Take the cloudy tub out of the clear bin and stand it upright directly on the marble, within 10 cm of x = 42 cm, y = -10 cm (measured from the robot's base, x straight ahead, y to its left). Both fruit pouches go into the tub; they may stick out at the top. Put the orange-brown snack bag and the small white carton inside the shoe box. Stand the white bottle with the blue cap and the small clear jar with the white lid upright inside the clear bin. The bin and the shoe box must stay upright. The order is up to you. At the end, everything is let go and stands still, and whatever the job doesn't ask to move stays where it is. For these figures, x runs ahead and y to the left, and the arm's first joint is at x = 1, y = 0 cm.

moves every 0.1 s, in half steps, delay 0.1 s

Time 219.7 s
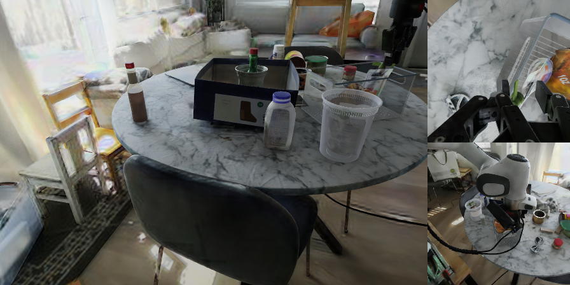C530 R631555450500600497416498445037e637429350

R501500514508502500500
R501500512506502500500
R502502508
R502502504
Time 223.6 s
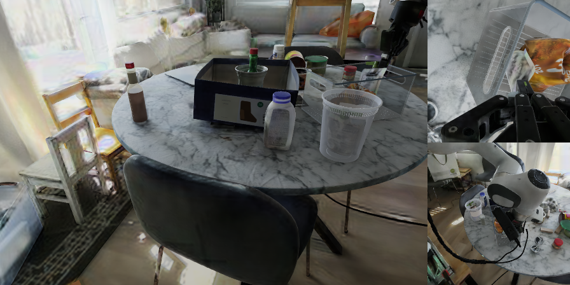C530 R625557450471594482421466449002e640433358

hold
R498460498504502492497
R494420496511500483497
R490382496517500473497
R484354491522502465497
R483342485526504461497
R485346477528504461497
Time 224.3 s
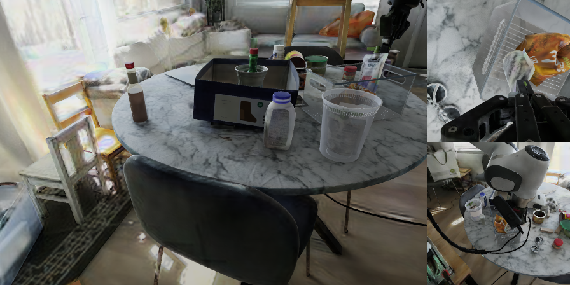C530 R624544452483598488418479446002e639429351

R489354471528504459497
R494360470528504459497
R497402472519504471497
R497442474513504485497
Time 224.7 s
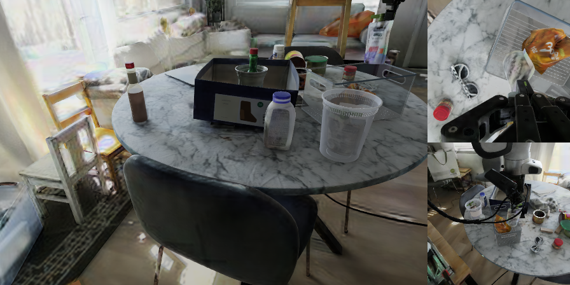C530 R621523452502600500416502445002e641423338

R503476478506504492497
R509496482504504494497
R509500484502502494497
R507498486504502494497
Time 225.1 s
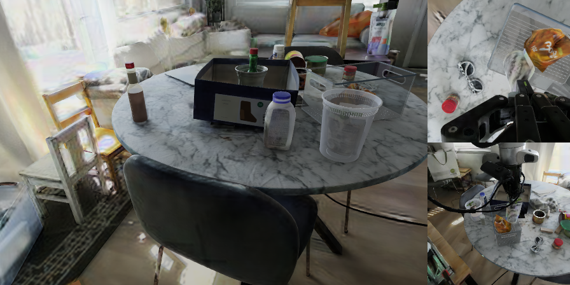C530 R621519450506600503416506446002e642422334

R503494490
R498490492
R494492496
R496496500
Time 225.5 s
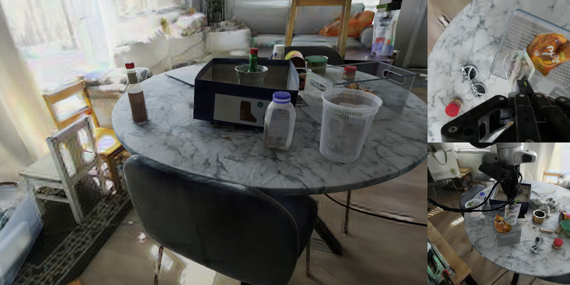C530 R622518449508600503416509447002e642422333

R498500504
R498504506
R500504506
R500504506
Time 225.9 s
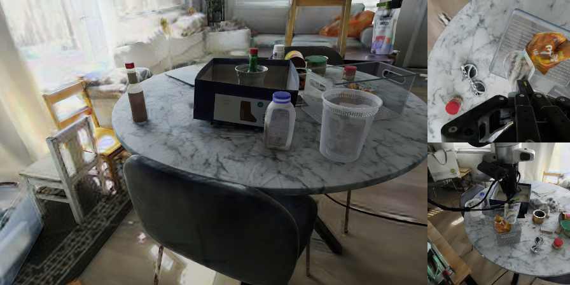C530 R622518448508600505416509447002e643421331

R500502506
R500502506
R500502504
R500502504
R500502504
R483500479500494502497
R466500454502486502497
R451498431502480502497
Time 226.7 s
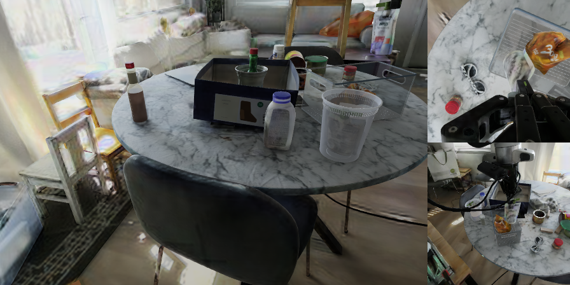C530 R621518448508600505416509446002e643421331

R459494434502480502497
R460488422504478504497
R462484418504478504497
R459486408504474504497
